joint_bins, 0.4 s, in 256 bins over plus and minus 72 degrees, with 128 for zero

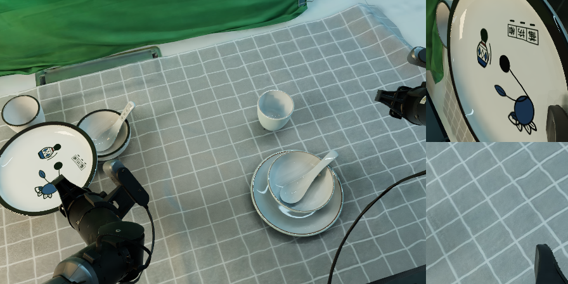R joints -23 82 -46 -1 17 8, 333 -428 134, 57 -22 -79, -49 -86 -11, 27. L joints -48 95 -44 72 56 -38, 324 191 95, 69 40 -60, -52 -30 -80, 9. Camera 11 26 766, 47 -13 -88, -26 -97 0

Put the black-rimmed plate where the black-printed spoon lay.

128 128 128 128 128 128 68 130 140 133 134 123 110 0
